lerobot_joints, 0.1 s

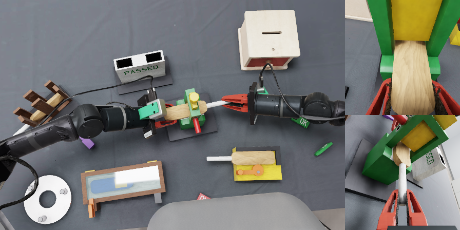R joints 8 126 -66 14 -10 85, 409 -114 106, 29 88 -38, 72 7 70, 12. L joints -13 138 -69 0 24 32, 394 49 102, 8 -86 -51, -100 -10 0, 38. Camera 211 64 921, 22 -3 -98, -12 -99 0
{"right_j1.pos": 7.9, "right_j2.pos": 125.9, "right_j3.pos": -65.9, "right_j4.pos": 13.7, "right_j5.pos": -10.0, "right_j6.pos": 85.0, "right_grip.pos": 12, "left_j1.pos": -13.1, "left_j2.pos": 138.3, "left_j3.pos": -68.8, "left_j4.pos": -0.3, "left_j5.pos": 23.6, "left_j6.pos": 32.4, "left_grip.pos": 39}

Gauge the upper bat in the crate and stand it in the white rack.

{"right_j1.pos": 7.9, "right_j2.pos": 125.9, "right_j3.pos": -66.2, "right_j4.pos": 18.6, "right_j5.pos": -10.1, "right_j6.pos": 80.2, "right_grip.pos": 32, "left_j1.pos": -13.1, "left_j2.pos": 138.3, "left_j3.pos": -68.8, "left_j4.pos": -0.3, "left_j5.pos": 23.6, "left_j6.pos": 32.4, "left_grip.pos": 0}
